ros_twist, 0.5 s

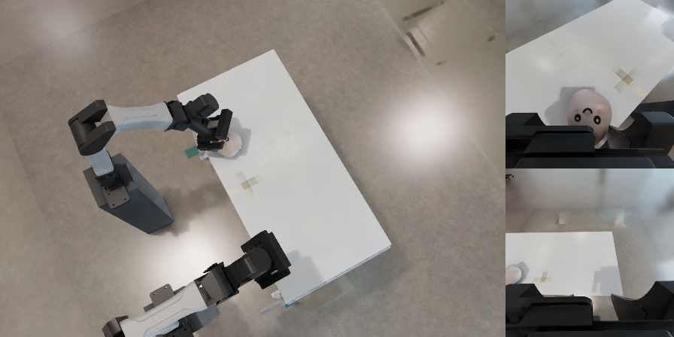R 334 -239 223, 72 4 -69, 3 -100 -2, 74. L 377 187 41, 47 -42 -78, -64 -76 2, 62. Camera 256 -295 1455, 12 23 -96, 88 -47 0

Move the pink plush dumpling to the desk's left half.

right_twist: {linear: {x: 0.000, y: 0.000, z: 0.000}, angular: {x: 0.00, y: 0.00, z: 0.00}}
right_gripper: {position: 0.074}
left_twist: {linear: {x: -0.004, y: 0.012, z: -0.018}, angular: {x: -0.01, y: 0.00, z: 0.00}}
left_gripper: {position: 0.060}
